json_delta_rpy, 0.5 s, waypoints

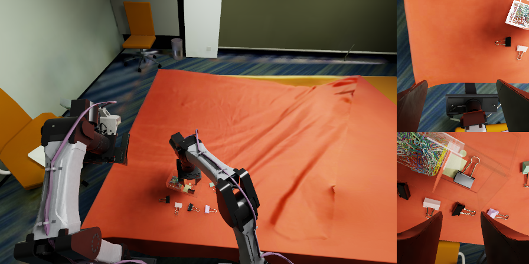R 314 16 94, 14 2 -99, 20 -98 1, 48. L 270 276 299, 46 -1 -89, 0 -100 1, 87. Camera -80 -40 823, 70 4 -72, 6 -100 1

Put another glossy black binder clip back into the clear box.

{"right": {"position": {"x": -49.7, "y": -3.4, "z": 9.0}, "rotation": {"roll": 0.1, "pitch": 0.3, "yaw": 38.7}, "grip": 0.56}, "left": {"position": {"x": 0.1, "y": 0.0, "z": 0.2}, "rotation": {"roll": 0.0, "pitch": -0.1, "yaw": 0.0}}}
